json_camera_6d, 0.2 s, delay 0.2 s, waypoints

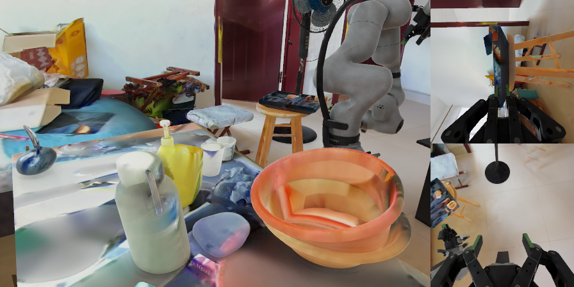R 957 -486 1700, -18 63 75, 94 -12 32, 91. L 557 -164 1720, -71 -27 65, 1 92 39, 18. Camera 564, 0 -92 -39
{"right": {"position": [0.957, -0.486, 1.700], "rotation": [-0.293, -0.765, 0.573, 0.939, -0.117, 0.323], "gripper": 0.091}, "left": {"position": [0.557, -0.164, 1.720], "rotation": [0.704, -0.285, 0.651, 0.009, 0.920, 0.393], "gripper": 0.018}}

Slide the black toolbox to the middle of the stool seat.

{"right": {"position": [0.957, -0.486, 1.700], "rotation": [-0.293, -0.765, 0.573, 0.939, -0.117, 0.323], "gripper": 0.091}, "left": {"position": [0.547, -0.166, 1.725], "rotation": [0.703, -0.278, 0.655, 0.001, 0.921, 0.390], "gripper": 0.019}}
